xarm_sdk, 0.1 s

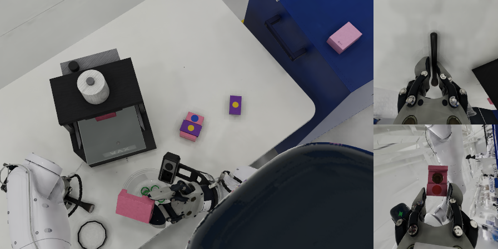R 324 46 240, 40 78 48, -36 61 -70, 48. L 521 201 13, 5 2 -100, 44 -90 0, 10. Camera 207 51 1052, 24 -20 -95, -65 -76 0
right.set_servo_cartesian([324.4, 46.2, 239.7, -55.6, 32.0, -7.1])
right.set_gripper_position(351)
left.set_servo_cartesian([521.2, 201.2, 12.8, 179.9, -3.0, 25.9])
left.set_gripper_position(75)

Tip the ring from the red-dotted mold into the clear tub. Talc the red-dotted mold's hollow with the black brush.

right.set_servo_cartesian([330.1, 28.5, 234.3, -67.4, 22.9, -11.1])
right.set_gripper_position(217)
left.set_servo_cartesian([520.5, 201.2, 23.4, 179.9, -3.0, 25.9])
left.set_gripper_position(0)
